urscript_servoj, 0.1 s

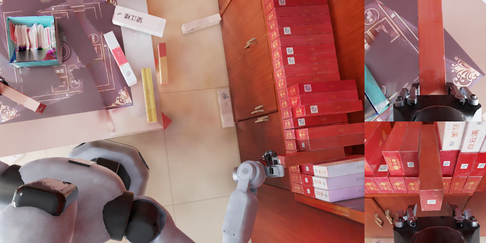R joints -125 29 85 109 116 -13 62, 281 -737 396, 26 -66 -71, -93 -37 0, 62. L joints 43 -17 23 -68 9 -27 51, 305 527 119, -4 -22 -97, -97 23 -1, 47. Camera 193 -145 1573, 13 -12 -98, 24 -96 15
servoj([-2.1873, 0.4985, 1.4782, 1.9064, 2.0258, -0.2193, 1.0751]) # right
rq_move(79) # right
servoj([0.7535, -0.3004, 0.3991, -1.1785, 0.1545, -0.4637, 0.8986]) # left
rq_move(121) # left

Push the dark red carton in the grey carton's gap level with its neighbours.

servoj([-2.1877, 0.4990, 1.4787, 1.9095, 2.0252, -0.2186, 1.0777]) # right
rq_move(88) # right
rq_move(164) # left
